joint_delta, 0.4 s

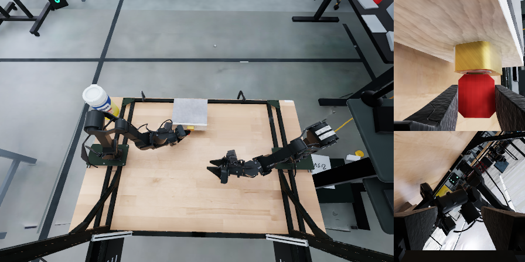R joints 23 98 30 54 33 56, -74 -47 141, 18 96 -20, -61 27 74, 59. L joints 10 103 25 56 -20 -85, 116 71 76, 46 -81 -36, -2 -41 91, 24. Camera -243 14 920, 40 1 -92, 2 -100 0

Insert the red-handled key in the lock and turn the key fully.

R500500500500500500501 L493468490461488494510
